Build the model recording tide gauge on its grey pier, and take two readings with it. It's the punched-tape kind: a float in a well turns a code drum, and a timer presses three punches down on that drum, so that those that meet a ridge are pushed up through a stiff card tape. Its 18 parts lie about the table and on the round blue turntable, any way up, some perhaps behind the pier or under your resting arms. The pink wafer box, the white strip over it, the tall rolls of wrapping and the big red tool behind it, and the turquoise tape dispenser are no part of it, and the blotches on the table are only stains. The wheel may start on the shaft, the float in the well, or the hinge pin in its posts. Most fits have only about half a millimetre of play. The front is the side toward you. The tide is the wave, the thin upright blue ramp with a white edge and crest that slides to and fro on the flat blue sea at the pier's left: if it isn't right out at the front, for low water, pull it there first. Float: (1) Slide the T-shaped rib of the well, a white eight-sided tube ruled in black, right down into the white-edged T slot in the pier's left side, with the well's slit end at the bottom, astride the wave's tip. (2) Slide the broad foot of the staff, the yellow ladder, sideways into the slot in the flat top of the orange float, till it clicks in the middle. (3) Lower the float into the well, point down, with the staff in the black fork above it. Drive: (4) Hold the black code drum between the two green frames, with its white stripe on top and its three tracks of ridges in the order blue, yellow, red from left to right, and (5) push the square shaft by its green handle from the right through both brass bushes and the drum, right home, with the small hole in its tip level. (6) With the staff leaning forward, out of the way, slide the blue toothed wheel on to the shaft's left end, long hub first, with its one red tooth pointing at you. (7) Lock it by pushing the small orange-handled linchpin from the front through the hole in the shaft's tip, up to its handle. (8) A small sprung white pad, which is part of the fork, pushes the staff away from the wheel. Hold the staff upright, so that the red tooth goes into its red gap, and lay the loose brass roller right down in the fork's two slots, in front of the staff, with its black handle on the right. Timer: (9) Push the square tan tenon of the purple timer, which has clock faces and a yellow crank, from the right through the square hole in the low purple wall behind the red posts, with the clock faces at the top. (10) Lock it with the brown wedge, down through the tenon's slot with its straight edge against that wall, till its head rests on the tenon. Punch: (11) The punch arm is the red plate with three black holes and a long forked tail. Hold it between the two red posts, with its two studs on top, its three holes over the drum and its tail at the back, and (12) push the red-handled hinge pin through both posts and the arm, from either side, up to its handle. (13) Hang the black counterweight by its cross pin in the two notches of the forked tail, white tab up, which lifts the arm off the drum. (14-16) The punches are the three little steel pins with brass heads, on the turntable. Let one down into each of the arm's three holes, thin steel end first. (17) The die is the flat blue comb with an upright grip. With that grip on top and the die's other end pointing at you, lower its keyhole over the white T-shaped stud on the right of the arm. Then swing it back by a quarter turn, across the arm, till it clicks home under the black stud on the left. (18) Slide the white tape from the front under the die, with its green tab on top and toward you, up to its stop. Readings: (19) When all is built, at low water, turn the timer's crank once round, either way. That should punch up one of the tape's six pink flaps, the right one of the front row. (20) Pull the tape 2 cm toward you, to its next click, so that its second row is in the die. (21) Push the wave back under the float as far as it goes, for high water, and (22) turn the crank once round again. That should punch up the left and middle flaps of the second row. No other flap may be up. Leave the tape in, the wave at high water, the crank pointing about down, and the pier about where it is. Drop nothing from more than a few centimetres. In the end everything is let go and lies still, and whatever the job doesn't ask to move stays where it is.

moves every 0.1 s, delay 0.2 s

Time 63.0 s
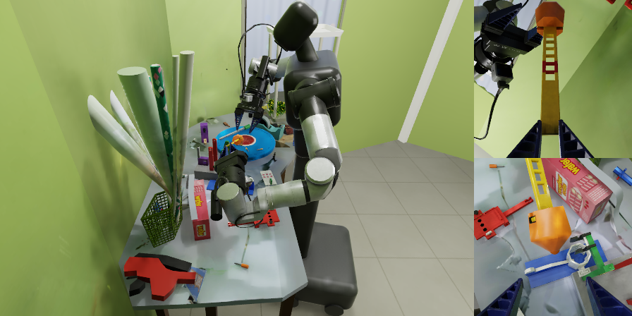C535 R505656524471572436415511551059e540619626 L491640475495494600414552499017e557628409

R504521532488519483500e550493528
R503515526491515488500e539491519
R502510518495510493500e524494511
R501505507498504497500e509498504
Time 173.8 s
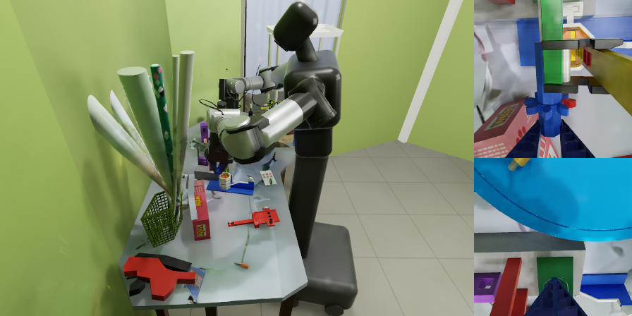C535 R488693557495597475598500482000e541630621 L477692498490599514598512481019e503609430

L501500504
L500500504
L500501504
L501501504
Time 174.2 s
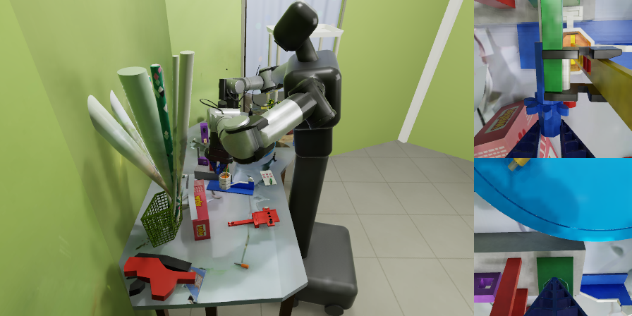C535 R488693557495597475598500482000e541630621 L477692499490599514598512481019e502609431

L501500503
L501500503
L500500503
L500500504
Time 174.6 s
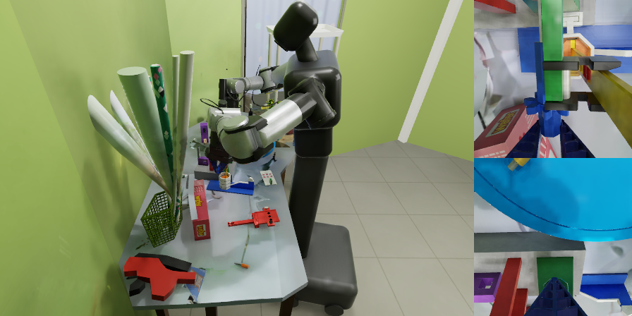C535 R488693557495597475598500482000e541630621 L478693501490599514598512482019e502610432

L501500504
L501500503
L500501503
L500501503
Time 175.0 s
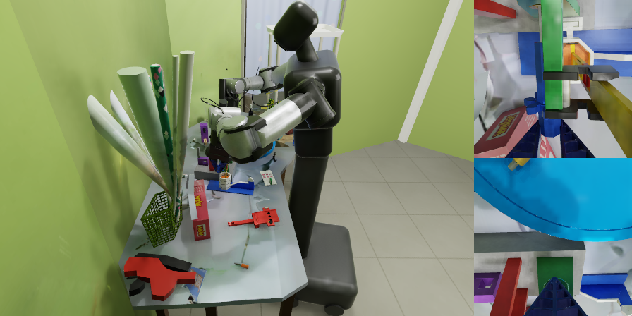C535 R488693557495597475598500482000e541630621 L478692502490598514598512481019e501610433

L500500503
L501500503
L501500504
L500500503
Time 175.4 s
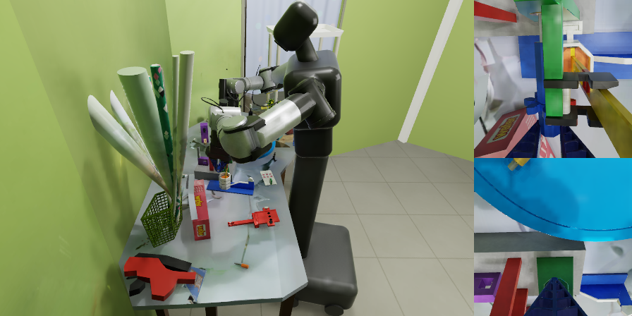C535 R488693557495597475598500482000e541630621 L478692503490598514598512481019e501611434

L500501503
L500501503
L500500503
L501500503
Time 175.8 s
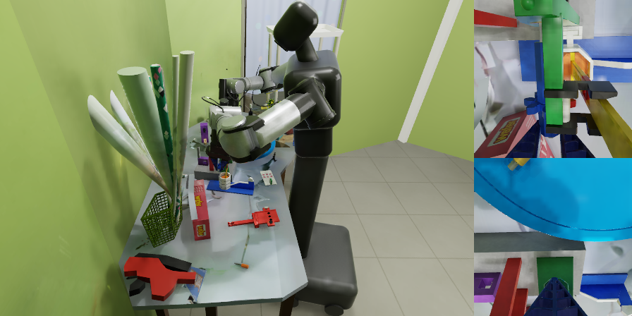C535 R488693557495597475598500482000e541630621 L478693504490598514597512481019e500611435

L501500504
L500500503
L500501503
L500501503
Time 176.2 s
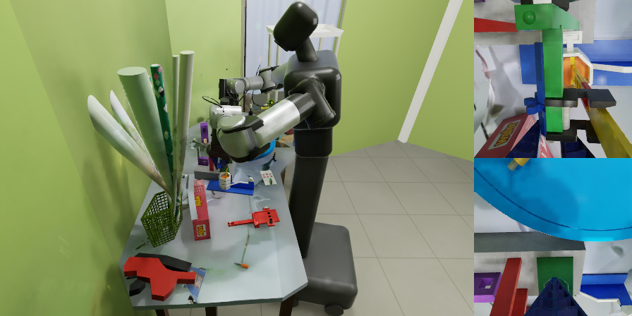C535 R488693557495597475598500482000e541630621 L478692506490598514597512481019e500612436

L500500503
L500500503
L500500503
L500500503
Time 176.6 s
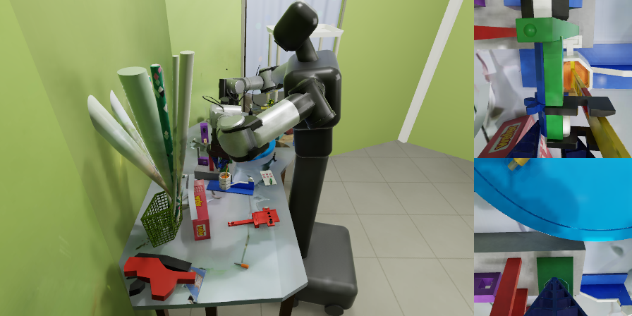C535 R488693557495597475598500482000e541630621 L479692507491598514597512481019e499612437

hold
hold
hold
hold
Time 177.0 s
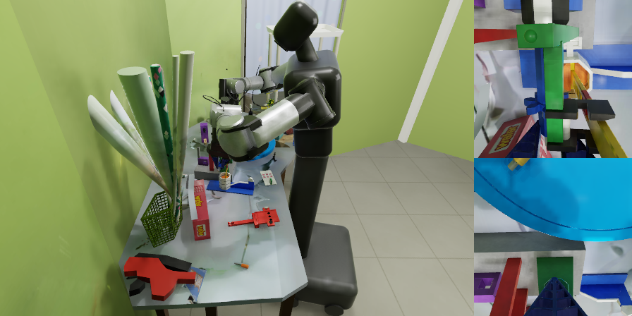C535 R488693557495597475598500482000e541630621 L479693507490599514598512481019e499612438

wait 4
R501495503 L500500502501500500514
R501491507 L500500502501500500509
R501488510 L500500501501500500506
R501490512
R501478509501496502500 L500492495
R501466507500491504500 L499483492
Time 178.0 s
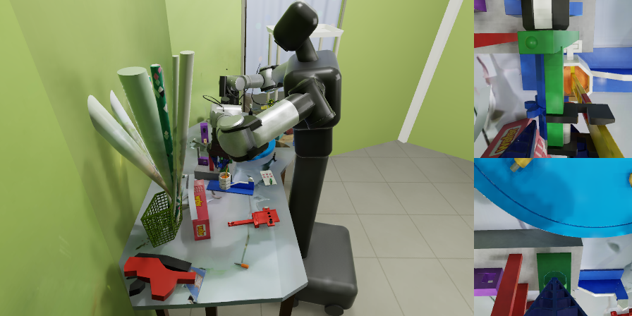C535 R488689559495596474598500482000e541627623 L479693508491598515598512481028e499611437

R500460499500487508500 L493474490
R502461493500485509500 L488469489
R503464487499484510500 L481472491500499501506
R502467487499484510500 L476477494500499500506
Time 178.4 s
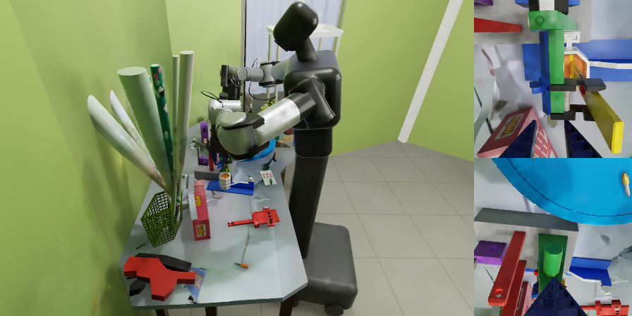C535 R489674557492595471600509500000e540622625 L477683504491598515598512481028e499607435

R503477491500488507500e494485503 L483488496
R501485495501492505500e496486504 L493496497
R501490496501493504500
R501489495501493505500
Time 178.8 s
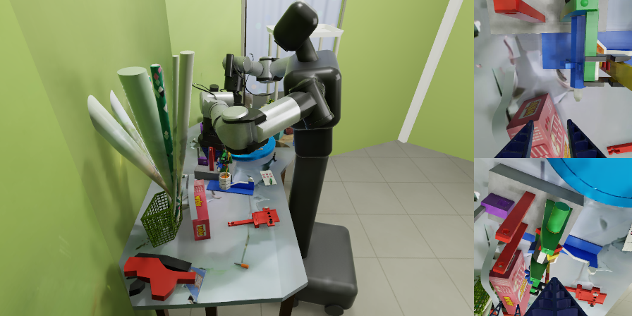C535 R490663552487594467596520518000e537617626 L471678503491598515598512482033e499603434

R501491497501495504500
R501491496500494504500
R502491494500493504500
R502489493501493505500
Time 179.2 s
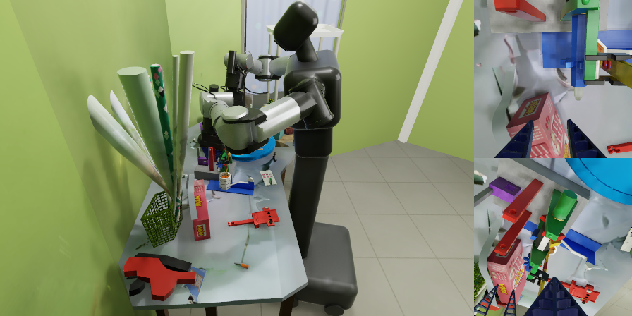C535 R491659549485593466593525527000e536615626 L471678503491598515598512482033e499603434

R502489493501492505500e496491500
R501494497501495503500
R500495498501496504500
R501493494501493505500
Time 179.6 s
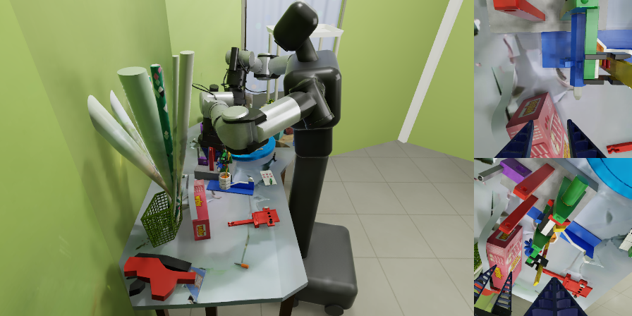C535 R492655545483592464588531536000e534613625 L471678503491598515598512482033e499603434

R501491492501492506500
R501493494501493505500
R501494493501492506500
R501493491501492507500
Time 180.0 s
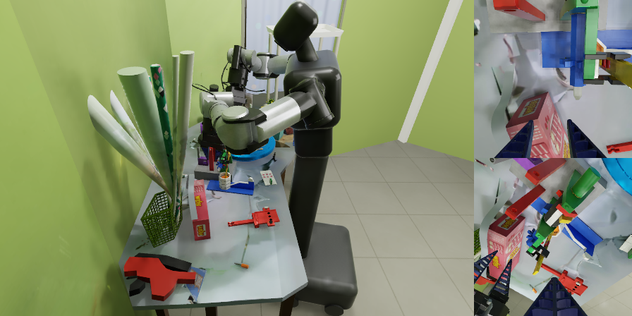C535 R492652542480590462582537545000e533612624 L471678503491598515598512482033e499603434

R502493491501491507500
R501496495501494505500
R501497494501494506500
R502497491502491507500
